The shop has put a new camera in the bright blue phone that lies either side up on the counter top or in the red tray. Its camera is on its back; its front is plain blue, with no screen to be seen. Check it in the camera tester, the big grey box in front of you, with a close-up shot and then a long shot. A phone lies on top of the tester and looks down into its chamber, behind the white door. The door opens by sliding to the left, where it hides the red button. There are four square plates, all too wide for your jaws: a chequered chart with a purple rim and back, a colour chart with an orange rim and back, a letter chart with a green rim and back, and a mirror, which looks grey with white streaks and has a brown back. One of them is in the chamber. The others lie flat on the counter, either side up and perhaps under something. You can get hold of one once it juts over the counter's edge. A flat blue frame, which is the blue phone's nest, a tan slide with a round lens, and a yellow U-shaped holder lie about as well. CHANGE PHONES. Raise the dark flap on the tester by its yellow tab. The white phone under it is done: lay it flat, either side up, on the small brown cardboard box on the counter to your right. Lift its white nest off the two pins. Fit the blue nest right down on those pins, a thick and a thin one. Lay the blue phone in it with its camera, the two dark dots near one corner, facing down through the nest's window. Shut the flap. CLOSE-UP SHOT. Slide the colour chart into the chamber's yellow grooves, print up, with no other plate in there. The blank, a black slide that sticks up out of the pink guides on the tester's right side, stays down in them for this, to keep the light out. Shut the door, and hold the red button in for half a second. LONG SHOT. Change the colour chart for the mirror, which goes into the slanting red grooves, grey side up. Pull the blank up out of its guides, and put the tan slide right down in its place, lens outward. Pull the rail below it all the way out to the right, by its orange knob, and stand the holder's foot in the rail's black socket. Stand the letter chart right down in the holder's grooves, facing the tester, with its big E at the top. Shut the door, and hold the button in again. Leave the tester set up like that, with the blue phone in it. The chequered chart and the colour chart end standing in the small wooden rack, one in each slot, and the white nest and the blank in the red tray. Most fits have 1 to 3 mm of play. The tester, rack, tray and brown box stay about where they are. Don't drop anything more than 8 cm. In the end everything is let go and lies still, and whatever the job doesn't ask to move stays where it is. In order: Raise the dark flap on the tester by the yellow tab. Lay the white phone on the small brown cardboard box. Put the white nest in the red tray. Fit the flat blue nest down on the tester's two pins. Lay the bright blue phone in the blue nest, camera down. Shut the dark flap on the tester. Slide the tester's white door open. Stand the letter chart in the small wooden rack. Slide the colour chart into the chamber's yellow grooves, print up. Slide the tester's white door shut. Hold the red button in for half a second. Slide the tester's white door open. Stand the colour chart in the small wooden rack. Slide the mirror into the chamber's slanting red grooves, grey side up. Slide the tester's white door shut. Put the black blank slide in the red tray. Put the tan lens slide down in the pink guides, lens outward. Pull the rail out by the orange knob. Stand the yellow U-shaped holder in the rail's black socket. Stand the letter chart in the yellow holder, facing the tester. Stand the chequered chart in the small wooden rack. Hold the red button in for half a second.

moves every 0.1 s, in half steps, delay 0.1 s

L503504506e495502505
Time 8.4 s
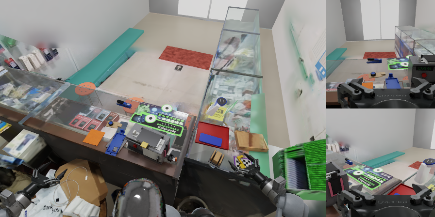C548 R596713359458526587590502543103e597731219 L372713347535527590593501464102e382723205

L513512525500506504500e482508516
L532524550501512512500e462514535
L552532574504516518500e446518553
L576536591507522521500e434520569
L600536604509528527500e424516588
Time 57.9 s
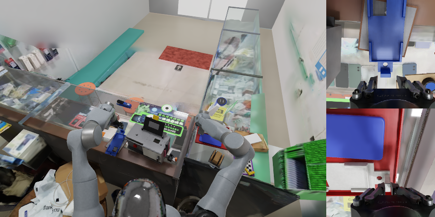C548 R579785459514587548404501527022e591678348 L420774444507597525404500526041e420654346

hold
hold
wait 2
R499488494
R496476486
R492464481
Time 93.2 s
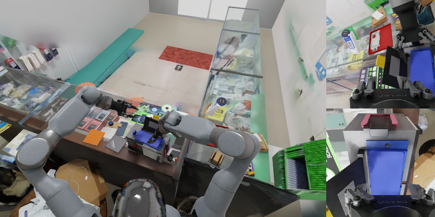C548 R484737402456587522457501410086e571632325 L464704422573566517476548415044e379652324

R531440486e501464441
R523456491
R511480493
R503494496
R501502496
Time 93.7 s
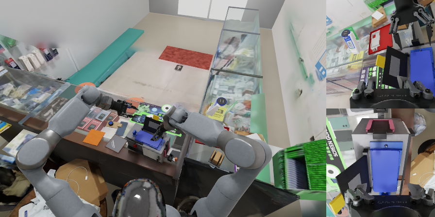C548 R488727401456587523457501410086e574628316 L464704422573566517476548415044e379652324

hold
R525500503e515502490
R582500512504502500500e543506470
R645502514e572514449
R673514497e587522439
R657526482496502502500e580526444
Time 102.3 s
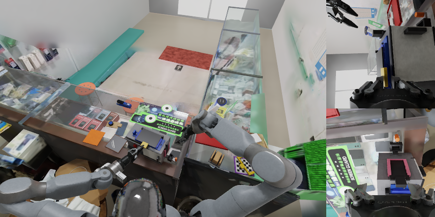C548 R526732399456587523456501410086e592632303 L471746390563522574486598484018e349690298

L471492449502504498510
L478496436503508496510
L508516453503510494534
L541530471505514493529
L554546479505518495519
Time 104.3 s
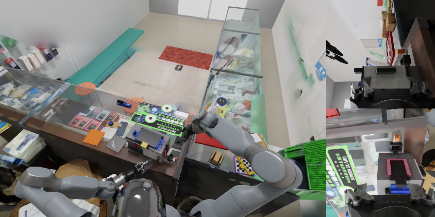C548 R526732399456587523456501410086e592632303 L486764373582511557492599493069e357696318

L504496500
L500496502
L500494502
L502494500
L502492500
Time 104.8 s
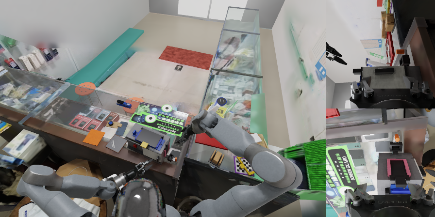C548 R526732399456587523456501410086e592632303 L486765373582510557492599494069e358696319

L502494500
L500494500
L500496500
hold
hold
hold
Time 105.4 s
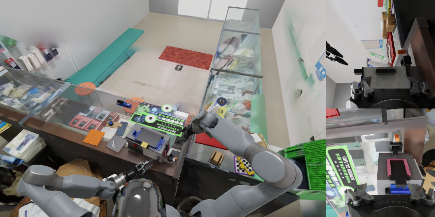C548 R526732399456587523456501410086e592632303 L486764373582510557492600494069e359696320

L513500510
L527500519
L531502522
L527506521
L525506519e529494537
L522506517e531492536
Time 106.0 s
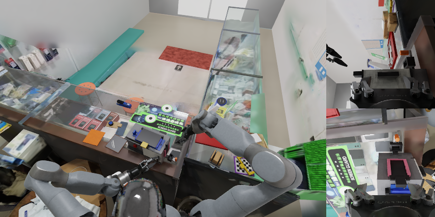C548 R526732399456587523456501410086e592632303 L493764377582509557493600494069e363697326

L513504510500502500474
L503504506500500500474
L499502504500500500481
L500500504500500500494
L500500504500500500494
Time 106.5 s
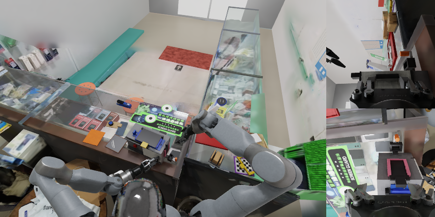C548 R526732399456587523456501410086e592632303 L495765378582509556493600494049e365696329

L499500504500500502494
L479500513500500502504
L460500521
L439500532
L434500534
L447500529
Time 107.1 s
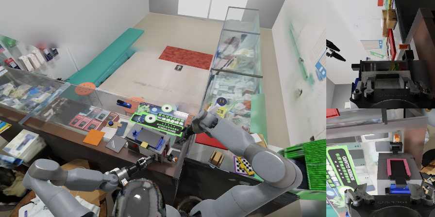C548 R526732399456587523456501410086e592632303 L485765383583510555492599493049e361693324

L447500529
L441500531
L445500529
L455500526
L460500521
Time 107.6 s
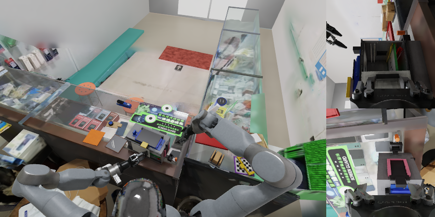C548 R526732399456587523456501410086e592632303 L474765388583510555492599493049e357690317

L464500521
L472500516
L475500513
L479500513
L483498510
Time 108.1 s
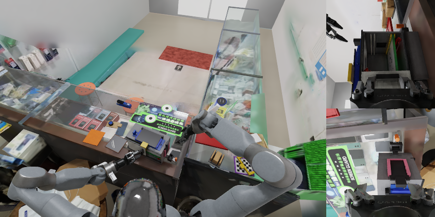C548 R526732399456587523456501410086e592632303 L468765391583510555492600494049e355689313

L487500508
L487500508
L487500508
L485500510
L487498510
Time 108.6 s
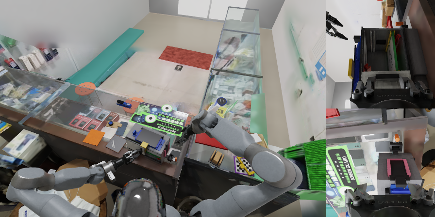C548 R526732399456587523456501410086e592632303 L466765392583510555492600494049e355689312

L489500507
L493500505
L495500505
L495500505
L495500505
L495500505
L497500504
L498500502
L498500502
L498500502
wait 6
L498500502500498500519
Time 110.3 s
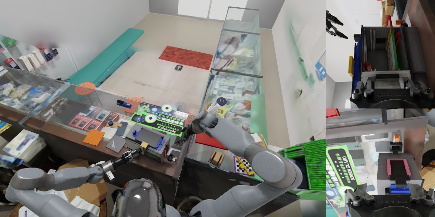C548 R526732399456587523456501410086e592632303 L465765393583510555492600494049e354689312

L498500502500498500519
L505500493500502498515
L507500491
L505502493
L503502496
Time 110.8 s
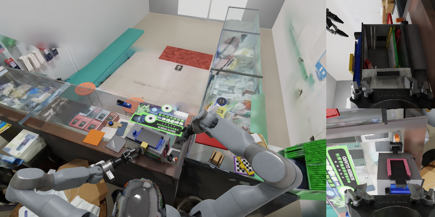C548 R526732399456587523456501410086e592632303 L464764394582509557492600495067e354689311

L504500498
L484498486
L464496472
L468498452500496498489
L490496435500494498489
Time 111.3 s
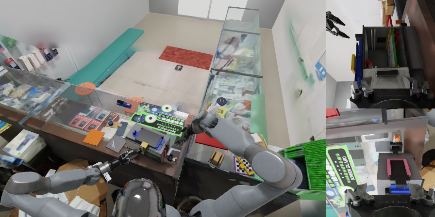C548 R526732399456587523456501410086e592632303 L459764389582509557493600495065e352690307

L503496445500496498491
L530500462501494496467
L553508469503490494469
L566510462501492492478
L552514494501494494486
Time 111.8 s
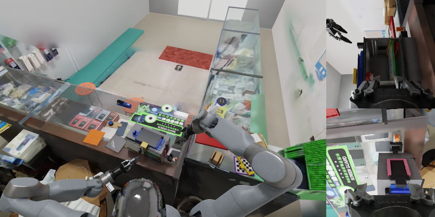C548 R526732399456587523456501410086e592632303 L467765378578505563496600497027e352694306

L537518522501494496491
L526520531504496498494
L519518526502496500500
L513516523502496500500e530506547
L507508511e525496537
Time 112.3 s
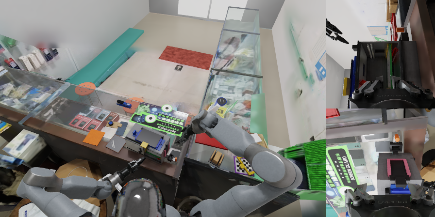C548 R526732399456587523456501410086e592632303 L474768384575501566500600498019e358699319

L503510510
L500508514
L502506514500498500500
L503506512e519496526
L503506510e524494529
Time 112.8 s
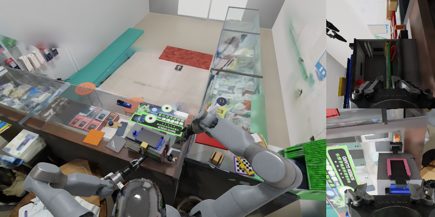C548 R526732399456587523456501410086e592632303 L475770386575501567500600498019e362699325

L503506510502498500500
L499508512
L501508508
L499502506e512492515
Le510490513
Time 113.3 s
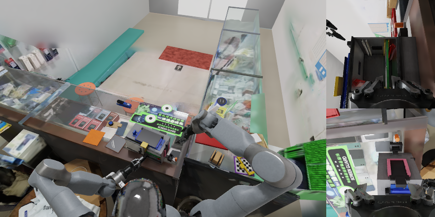C548 R526732399456587523456501410086e592632303 L476771388574500567501600499019e365699329

hold
hold
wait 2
L509502511
L521504520
L529502523
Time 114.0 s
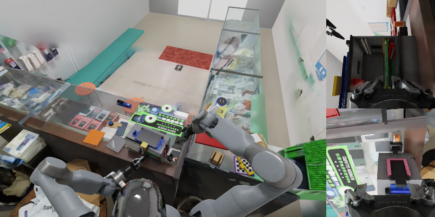C548 R526732399456587523456501410086e592632303 L478771390574501567500600499019e367698332

L525502521e530498533
L523500519e532494532
L522498517
L511500511500498502481
L505498505500498500481
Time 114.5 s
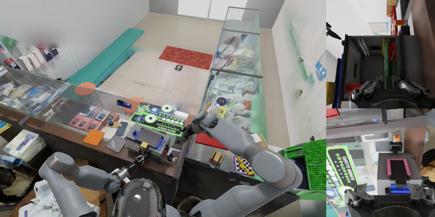C548 R526732399456587523456501410086e592632303 L482772395573501568499600499011e373698337

L502500498500500500490
L504500498
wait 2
L496500486
L491500477
L483500458e496490497
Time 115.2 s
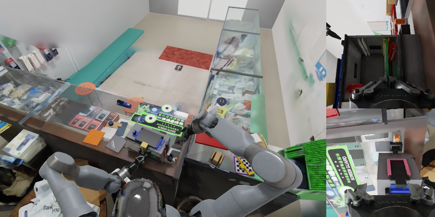C548 R526732399456587523456501410086e592632303 L482772393573501568499600499005e372698337

L477500448e495488495
L474502439
L471500433
L482500454
L482500456
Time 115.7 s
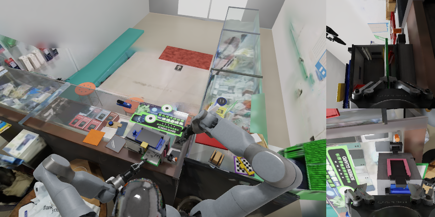C548 R526732399456587523456501410086e592632303 L476772380573501568500600499005e369697333

L477500446
L480500454
L485500464
L483500464
L484500466
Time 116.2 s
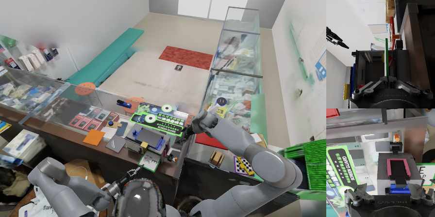C548 R526732399456587523456501410086e592632303 L471772370573501568499600500005e365697329

L487500473
L492500481e481508476
L492500485e479508474
L492500487
L495500489
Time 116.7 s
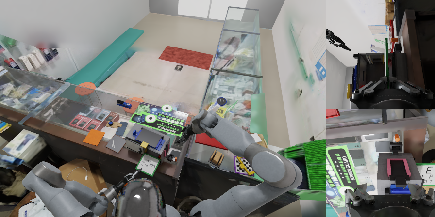C548 R526732399456587523456501410086e592632303 L469772365574501568499600499005e361698324

L494500487
L495500489
L495500489e485506480
L493500489e483506476
L495500495
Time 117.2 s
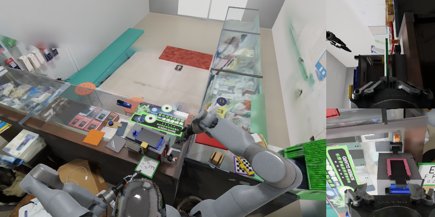C548 R526732399456587523456501410086e592632303 L467772362573501568499600499005e360699322

hold
hold
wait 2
L531478440494510487496e505508507
L574422336483526462496e515522522
L575402313476528455496e520526528
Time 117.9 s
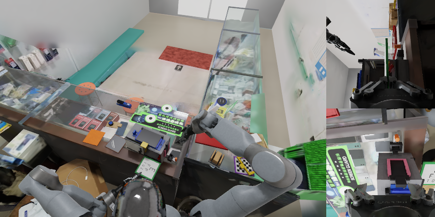C548 R526732399456587523456501410086e592632303 L474765347579494561511599496005e359700322

L538442401483514476496e512514515
L509486479495504495496
hold
hold
hold
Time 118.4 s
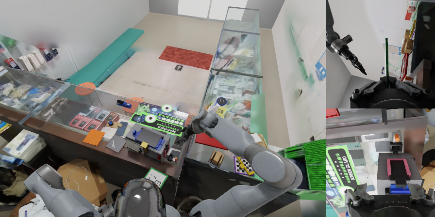C548 R526732399456587523456501410086e592632303 L479758335581490557521597487005e361701324

L505478538506496499496e498488496
L514422615515484494496e488466483
L520362663523478487496e480452470
L518360625520484485496e482460472
L509424553511494491496e492482485
L501480510
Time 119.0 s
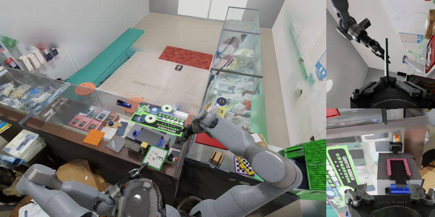C548 R526732399456587523456501410086e592632303 L482735361573476564529596503005e359695320

hold
hold
hold
L499500512498498500496e500498500
L498494545496496497496e502496502
L496480583493492493496e505492505
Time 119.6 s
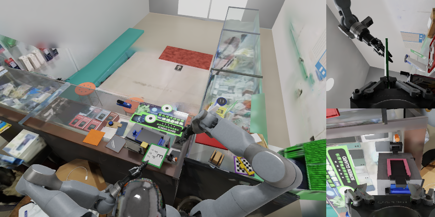C548 R526732399456587523456501410086e592632303 L482735365572477566530595500005e359694320

L496462615492490487496e507488509
L498438631492490481496e510488513
L497416635493490475496e510486513
L496396628494492470496e510486513
L497394605495496472496e509486509
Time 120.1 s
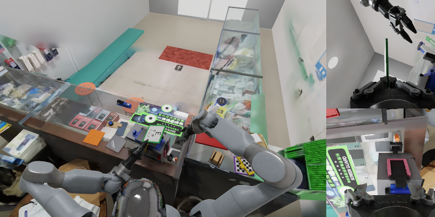C548 R526732399456587523456501410086e592632303 L481720396561472574548588494005e360692322

L496406579497498476496e507486505
L498436547498500484496e505492505
L500474520499500494496e502498504
L500494504
hold
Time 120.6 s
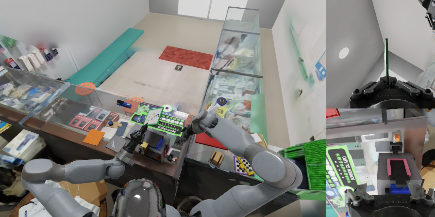C548 R526732399456587523456501410086e592632302 L480706407557466575558581493005e361690323

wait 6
R496478500497506506495
R490454501493514511495
R487426508494522517488
R481412508495526521490
R481414508493528523484e477474461
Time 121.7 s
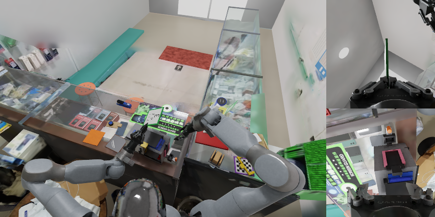C548 R522720398449582524444490418075e591631299 L480707407557466575558581493005e361690323

R483422506493528523489e465466460
R487436508492530519484
R487442506492530519489
R482450502491528521484e462472466
R482456500491528521489e447466464
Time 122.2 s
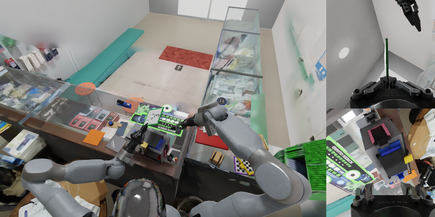C548 R516703399439572532430469436053e586626290 L480707407557466575558581493005e361690323

R484466502490530519484
R484470500491530521489
R482478498491528521484
R480482499491528521489e446476470
R480486499489528522486e442474473
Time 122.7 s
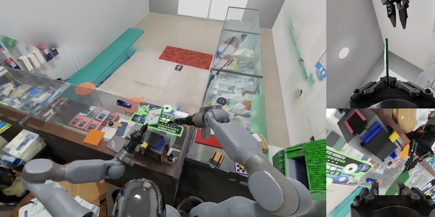C548 R511694400434562543425448460030e576620282 L480707407557466575558581493005e361690323

R484490500488528520491
R484494500490528519492
R482496498490528519500
R481500496490528519500e495500478
R484502498490526519500e512504482
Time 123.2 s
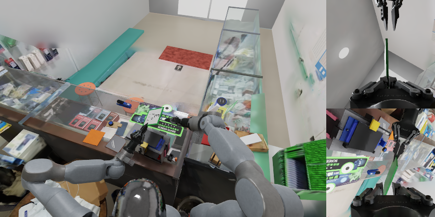C548 R506692401437554556429431486019e567616277 L480707407557466575558581493005e361690323

R483500494494514515500
R487502496495512511500
R490500499495514511500
R488502498495514509500e517506492
R490500499495512509500e528510497
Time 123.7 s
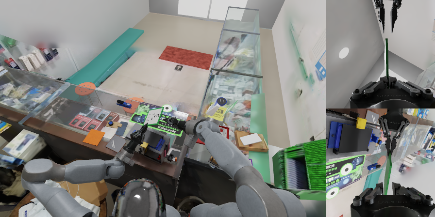C548 R503692401439549562437423499019e567617274 L480707407557466575558581493005e361690323

R485498496495510511500
R490500499495514511500
R494502497499508504500
R496502497e510504499
Re512504502
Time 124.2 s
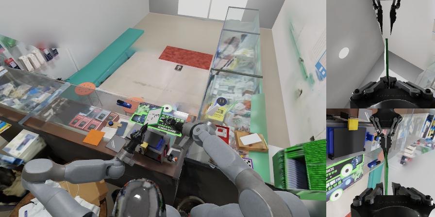C548 R501692401441547565442419506019e569617273 L480707407557466575558581493005e361690323

hold
hold
hold
R491508511
R483514522
R479516527
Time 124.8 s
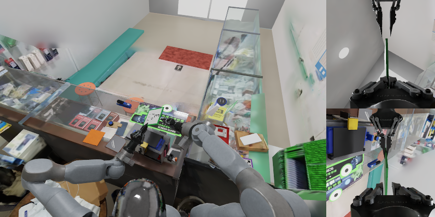C548 R499693402441547565442419506019e570618276 L480707407557466575558581493005e361690323

R483512522e511504539
R490506513e521508526
R489504511
R490504513
R489506511
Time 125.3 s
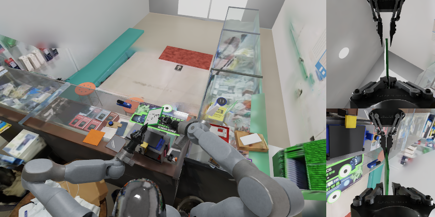C548 R496696406441547565442419506019e571618282 L480707407557466575558581493005e361690323

R493502509
R495500509e512506515
R495500509e514506516
R493502509
R493504509
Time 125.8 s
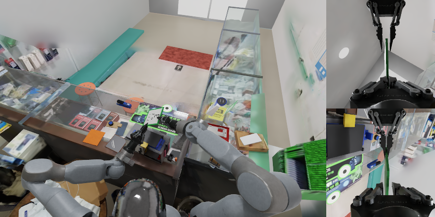C548 R494697408441547565442419506019e572618286 L480707407557466575558581493005e361690323

R495502509
R497500504500500502481
R498498502500500502481
R500498502500500500490
hold
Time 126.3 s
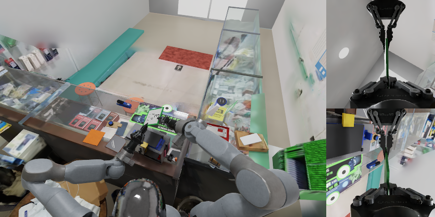C548 R494697409440547565442418506005e571618287 L480707407557466575558581493005e361690323

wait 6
L500500500500500500514
L500500500500500500514
L500500500500500500512
hold
hold
